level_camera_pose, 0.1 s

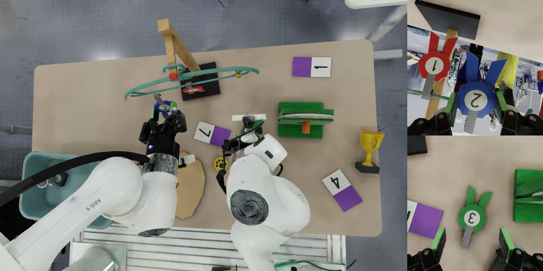R -12 787 37, -1 90 43, 100 2 -2, 80. L -248 702 121, -10 47 87, -94 25 -24, 57. Camera 860, -19 98 6, 98 19 0
R497697259499590543600502498080 L438675280490547587406525476057

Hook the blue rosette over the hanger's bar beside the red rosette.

L439676281490547588406525476018
